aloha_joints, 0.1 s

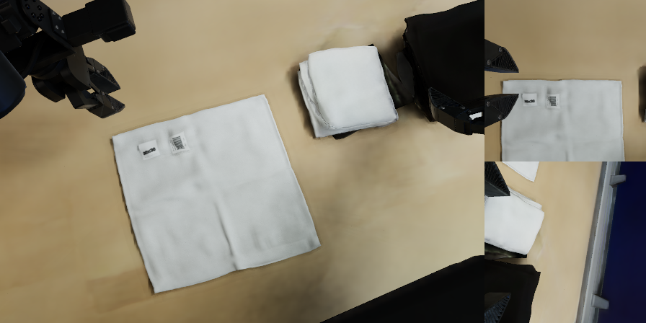R joints 26 -13 -31 -155 -2 70 41, 375 -339 225, 79 19 -59, 26 -96 3, 108. L joints -96 43 -106 -95 35 41 -53, 502 156 175, 0 -27 -96, -100 0 0, 29. Camera 157 52 856, 27 -8 -96, -29 -96 0
[-1.673, 0.746, -1.858, -1.652, 0.618, 0.715, -0.929, 0.27, 0.451, -0.224, -0.541, -2.700, -0.035, 1.222, 0.720, 1.00]

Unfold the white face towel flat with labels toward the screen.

done
